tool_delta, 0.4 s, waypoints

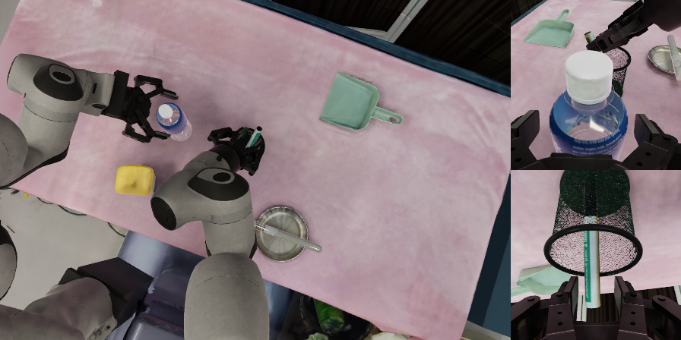R -14 1030 195, 46 69 55, -77 0 64, 36. L -195 1006 244, 83 54 -14, -17 0 -98, 85. Camera 1154, 0 99 12, 100 0 0

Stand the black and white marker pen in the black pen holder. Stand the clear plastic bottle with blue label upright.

R489497437501500501499 L491503422498500500500
